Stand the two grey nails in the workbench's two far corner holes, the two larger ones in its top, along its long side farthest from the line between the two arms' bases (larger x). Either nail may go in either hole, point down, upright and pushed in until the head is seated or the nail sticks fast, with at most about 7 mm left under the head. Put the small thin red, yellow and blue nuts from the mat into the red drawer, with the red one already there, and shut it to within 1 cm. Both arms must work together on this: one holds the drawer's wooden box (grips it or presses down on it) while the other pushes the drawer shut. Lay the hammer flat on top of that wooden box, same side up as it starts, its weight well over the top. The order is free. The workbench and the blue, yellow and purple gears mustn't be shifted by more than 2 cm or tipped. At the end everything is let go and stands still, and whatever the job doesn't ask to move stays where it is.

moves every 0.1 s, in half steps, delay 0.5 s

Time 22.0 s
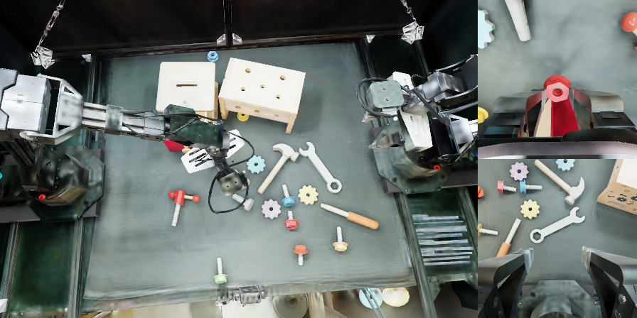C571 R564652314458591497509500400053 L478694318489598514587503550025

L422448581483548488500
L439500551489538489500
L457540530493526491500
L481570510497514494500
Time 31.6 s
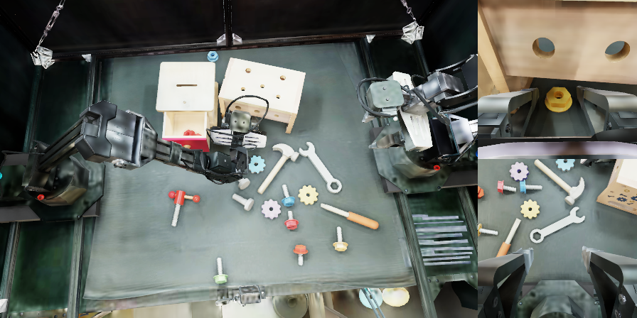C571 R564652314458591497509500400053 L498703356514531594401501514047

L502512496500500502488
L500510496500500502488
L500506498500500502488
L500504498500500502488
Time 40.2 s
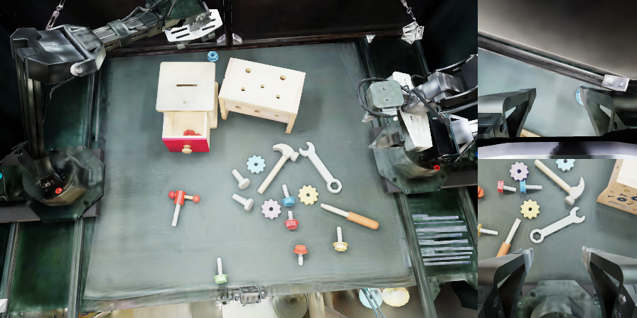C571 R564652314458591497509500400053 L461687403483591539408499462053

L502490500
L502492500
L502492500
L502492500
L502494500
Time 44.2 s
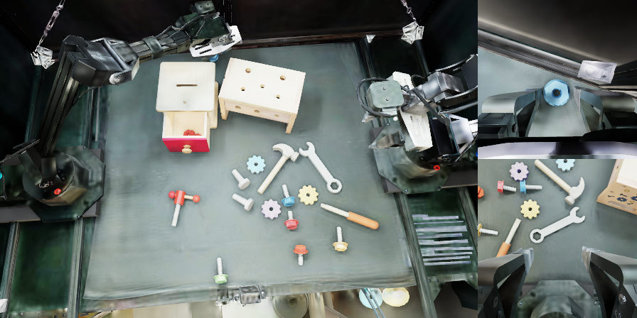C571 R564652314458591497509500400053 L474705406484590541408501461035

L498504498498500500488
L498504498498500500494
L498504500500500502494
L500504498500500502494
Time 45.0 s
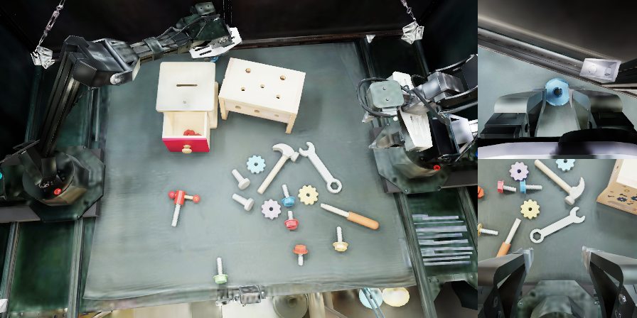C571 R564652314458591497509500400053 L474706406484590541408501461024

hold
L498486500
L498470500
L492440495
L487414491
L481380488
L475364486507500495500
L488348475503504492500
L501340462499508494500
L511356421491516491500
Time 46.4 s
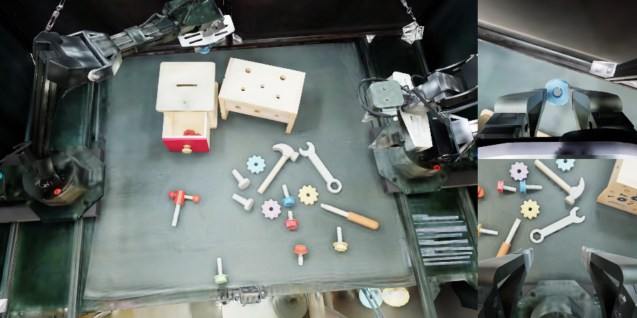C571 R564652314458591497509500400053 L468685399481591536407496462024

L476468343475526490500
L468480344475524490500
L462488348475524490500
L460500370479520490500
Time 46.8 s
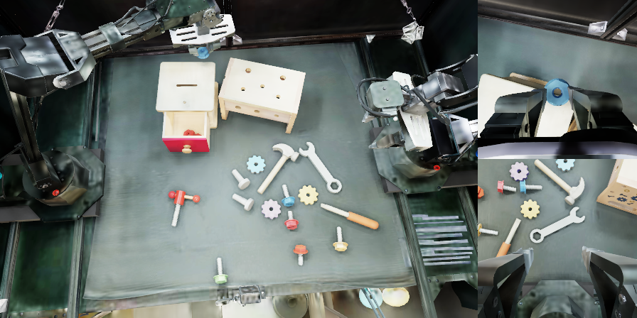C571 R564652314458591497509500400053 L470670376490597524403496477024

L462510390481518492500
L474536435489510493500
L489556471497504494500
L497570494
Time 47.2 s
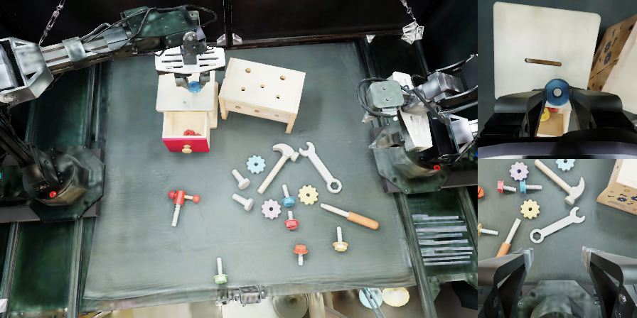C571 R564652314458591497509500400053 L465669347496600508400496492024

L502576500
L504572502
L504564502
L502550502
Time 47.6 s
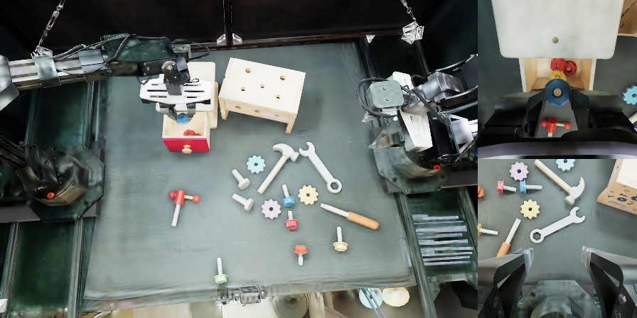C571 R564652314458591497509500400053 L459675333499600499400499500024

L502540504
L502522504
L502508502
L500502502500500500514
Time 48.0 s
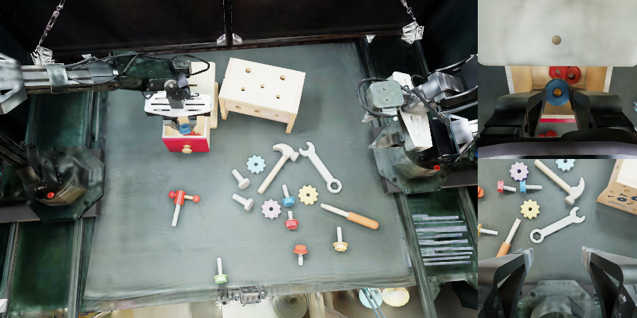C571 R564652314458591497509500400053 L459688333500600499400500500024

L500502502500500500511
L502500502500500500506
hold
L502500504
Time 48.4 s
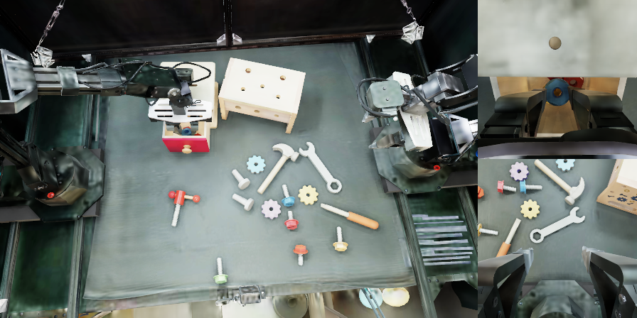C571 R564652314458591497509500400053 L459693333500600499400500500024

L502498504
L502498502
hold
hold
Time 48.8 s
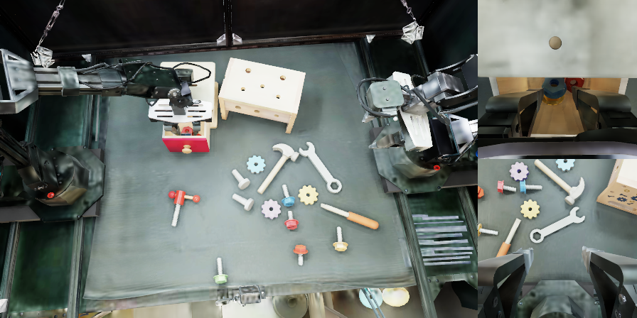C571 R564652314458591497509500400053 L459693332500600499400500500034

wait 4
R488490501 L502484502
R476482500 L502470502
R437458504498496502494 L500432502
R407440506496494502494 L500400502
R376432517496496504490 L502380500
R359434523495494506493 L500378500
R350444535495494508490 L488410481511498509500
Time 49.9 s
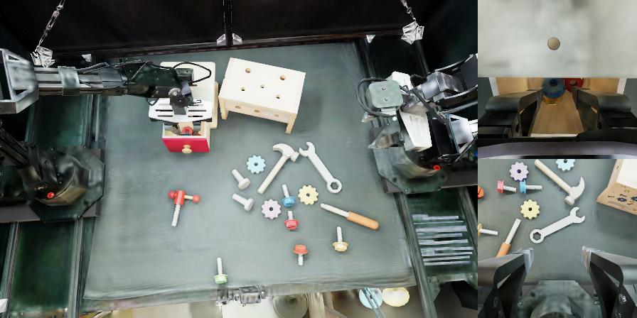C571 R563651314458591497508500400053 L459692333499600499400499500034

R348450542495494508493 L477440464522496520500
R350464555497494510490 L461484440547496532494
R352472563497494510493 L448510431571496539494
R357484573497494512490 L450524435592504524488
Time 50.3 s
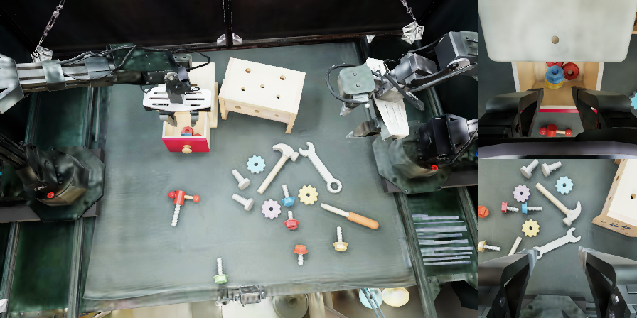C571 R544642317459591493513498401042 L459675333499600499400499500034

R360492580497494512493 L456528450603512511488
R367502588499496514491 L484542460601522489488
R375510595499496514493 L501554466595532474489
R384520602499496516490 L506572476564530476491
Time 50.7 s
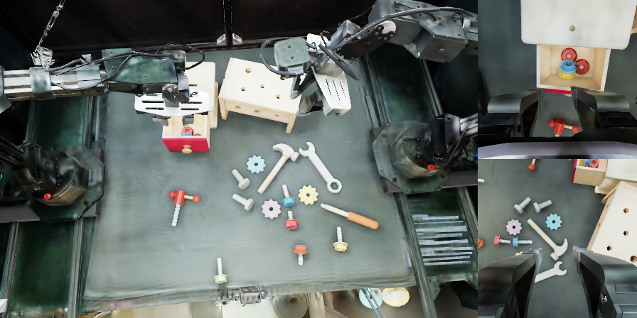C571 R517637326457590489518497402030 L454670325481595523402482491029

R394528605501496516493 L503582484537526485500
R406540608501498516492 L496568500518514496500
R416550607501498516494 L490548503510506501500
R433562596503498516500 L489524505506502503500
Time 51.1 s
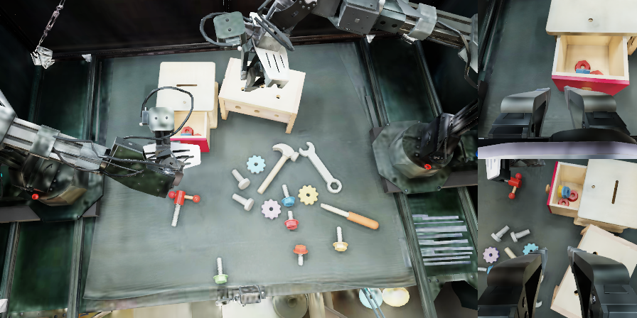C571 R496641339454588487521496402020 L450677316485571569401490488014

R446570585503498516500 L489512505
R467562553503500512500 L489504505
R482552524501500510500 L489502505
R491528505501500508500 L489502505
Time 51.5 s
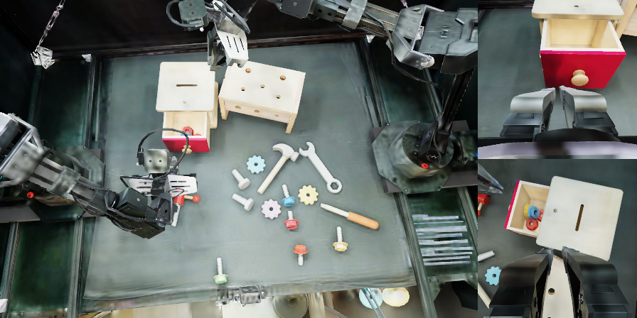C571 R475655361450585485524497403005 L451690313501554584400502500004

R496516498501500506500 L490502503
R498492496501500506500 L492502503
R498478496 L494500501
R498472496
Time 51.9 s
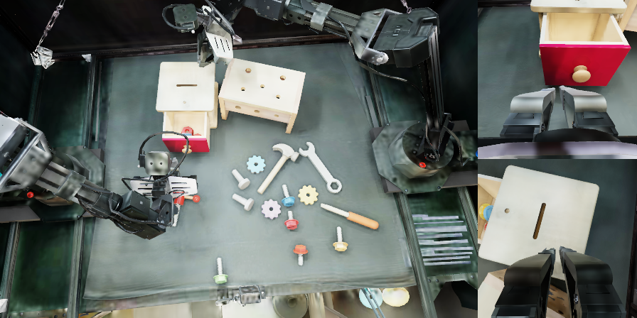C571 R469672373446583485525499403003 L451691314501554584400502500004

R498470496
R498470496
R498472496
R498472496
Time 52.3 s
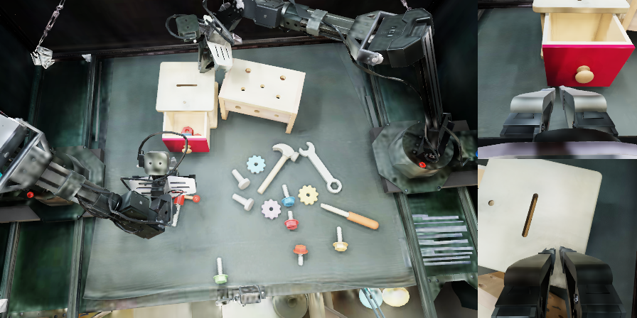C571 R469678373446583485525499403003 L450691314501553585400501500004

R500474496
R498476498
R500482500
R498492498
R500494500
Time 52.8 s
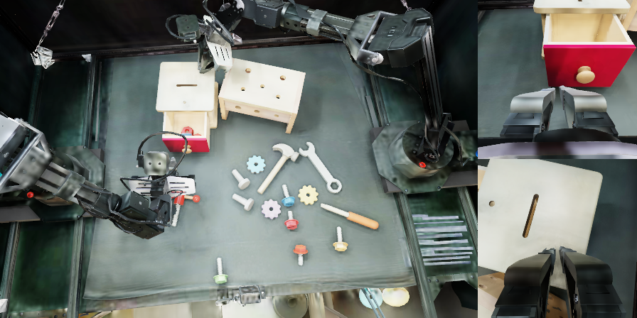C571 R469677373446583485525498403003 L450691314501553585400501500004

hold
hold
hold
hold
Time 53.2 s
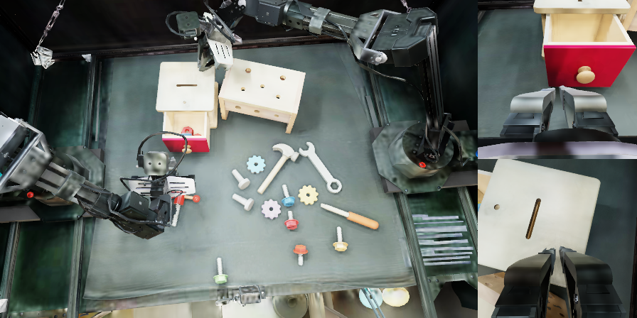C571 R469674372444582485525500403003 L450691314501553585400501500004

R500512500
R500522500
R498526500
R500532500
R500534500 L501500514
R500536500 L500500526
R500532500 L500502542498500500500
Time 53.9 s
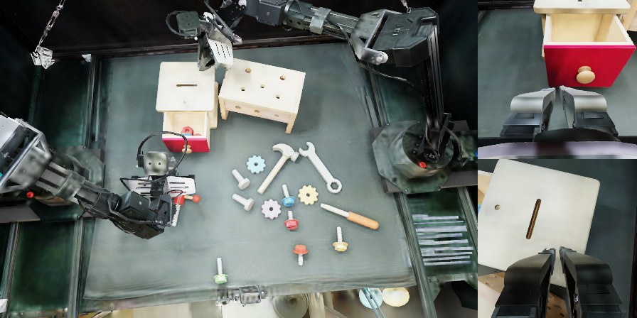C571 R469675372444582486525500403003 L450691314501553585400501500004

R500530498 L501500554
R500526498 L500500564
R502526498 L500498570
R502526498 L501498578
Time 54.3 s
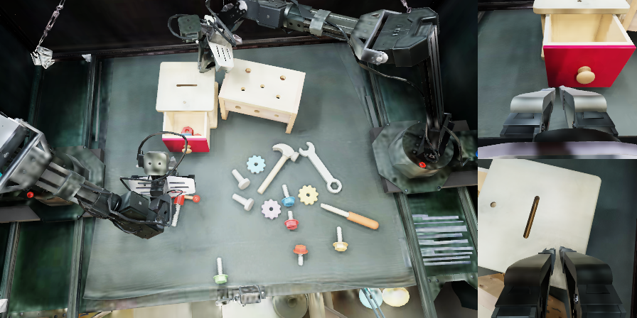C571 R469677373443581486525501403003 L450691315501552585400501501004

R502526498 L500498584
R502526498 L501498580
R502524498 L499496572
R502524500 L501496556
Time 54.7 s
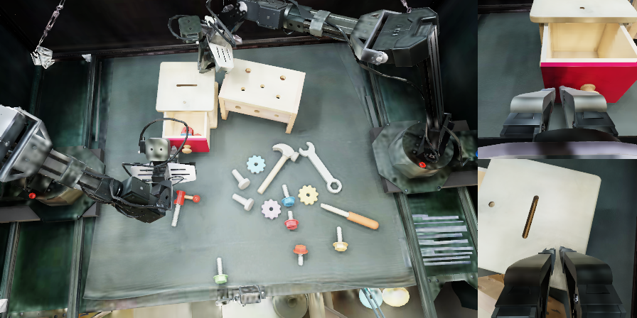C571 R469678373443581486525501403003 L450692325501553585400501501004

R502524498 L500496544
R502524500 L499496534
R502524498 L501496528
R502524498 L500496520
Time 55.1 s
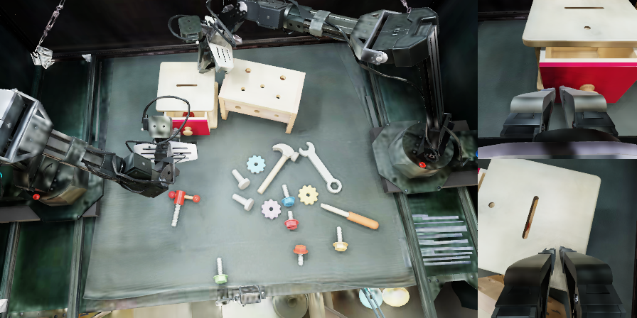C571 R469678373442581486525501403003 L450692339501553585400501500004

R502524500 L499498512
R502524498 L497496512
R502524498 L497496512
R502524498 L498494498
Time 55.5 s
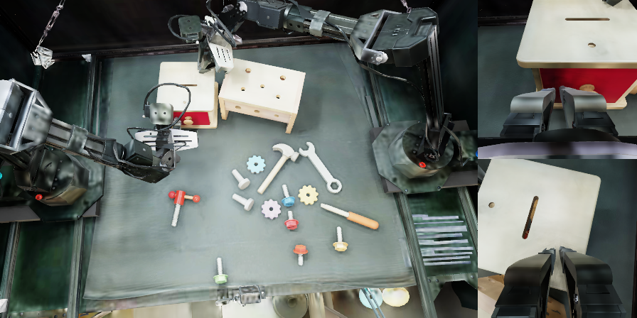C571 R468678373442580486525501403003 L450692345501553585400501501004

R502524498 L497494486
R502524498 L498492460
R502524498 L500490436
R502508498 L506490436
R502494498 L506490452
R502482498 L506492476
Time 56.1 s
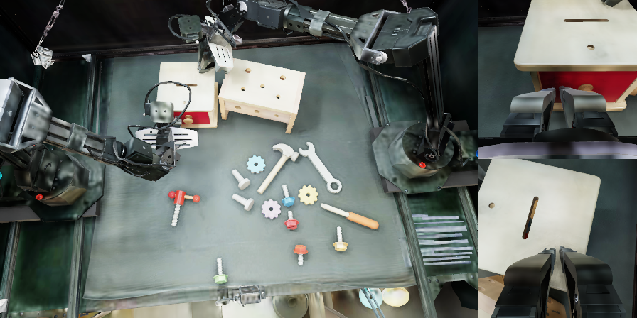C571 R468678373442580486524501403003 L450692345501553585400501501004

R502472498 L507494489
R498472500 L509496493
R496478502 L507496493
R494478501 L507496493
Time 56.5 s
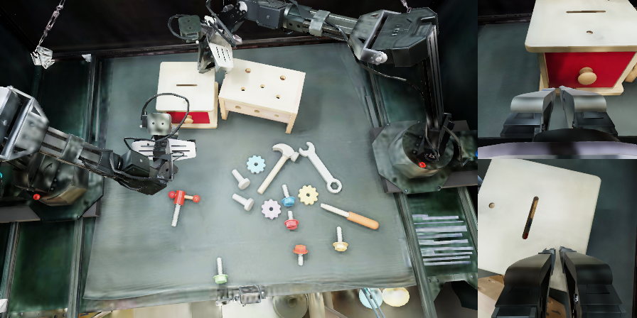C571 R469678373443581486525500403003 L449691336500553585400499501004

R494480501 L507496495
R494480501 L504498496
R494480501
R496484502
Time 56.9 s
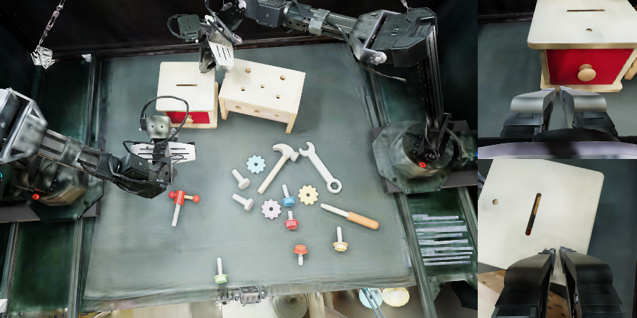C571 R470677372445582485525499403003 L449691335500553585400500500004

R496486500
R498488500
R498492498
R498492498
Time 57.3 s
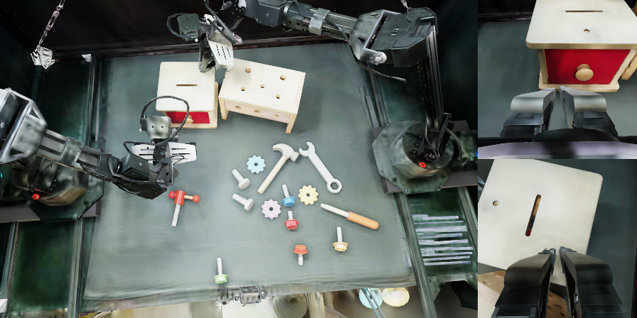C571 R469676373445582485525499403003 L450690334501553585400501500004

R498492498
R498494498
R500496498
R500496498
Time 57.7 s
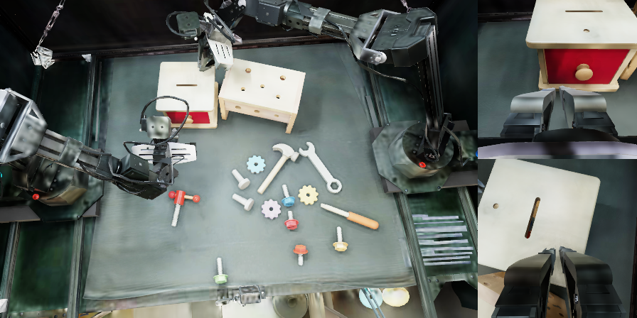C571 R469675373445582485525499403003 L450690334501553585400501500004

hold
hold
hold
hold
hold
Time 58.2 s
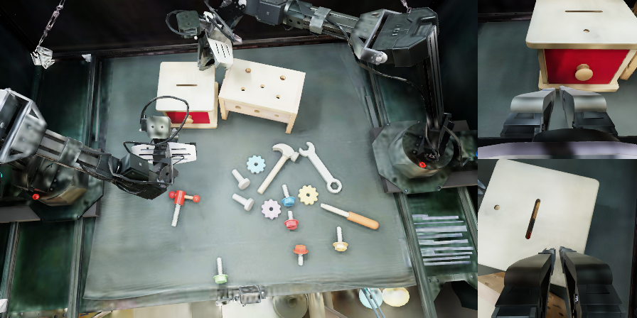C571 R469674373444582486525500403003 L450690334501553585400501500004

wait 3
R502490496
R503476492
R515452471498500496500
R524434452
R539422427500500496500
R552424414499500492500
R571430404499500490500 L514502495498502502500
R581434401499502490500 L529502489496504504500
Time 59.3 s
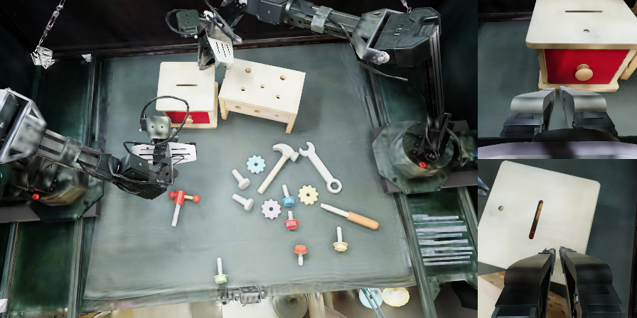C571 R470671371445582485525499403003 L450690334501553585400501500004

R595442402501504490500 L569506470487510507507
R601450405501504490500 L600510457481514510507
R611464410501504488500 L630512441477520512511
R618472414501504488500 L644512435475522512508
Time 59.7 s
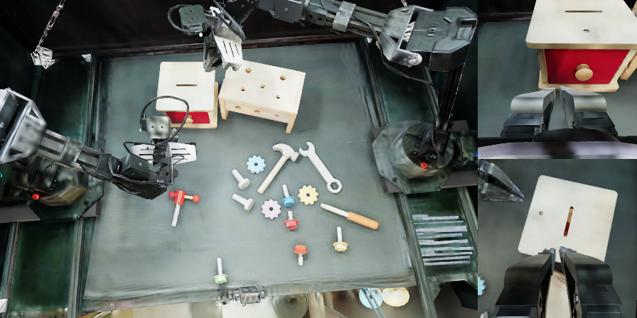C571 R477658359447583485524498403003 L450690334501553585400501500004

R625486423501504488500 L649506429475526508511
R629492429503504488500 L651502427475528506508
R632508438503506488500 L650500423474532504511
R636518442503506488500 L652494421474536504508
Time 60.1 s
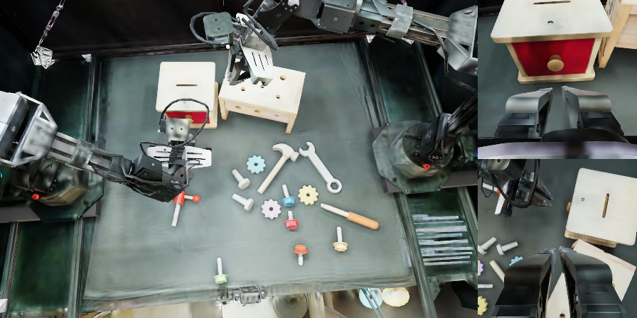C571 R496643338450586486522497402003 L466690328504561579400496509013

R639532454503508488500 L648492419476538500514
R640544462503508488500 L648488419478540496511
R635556474503510488500 L627494425482538494509
R630566482505510488500 L610500434485534493500
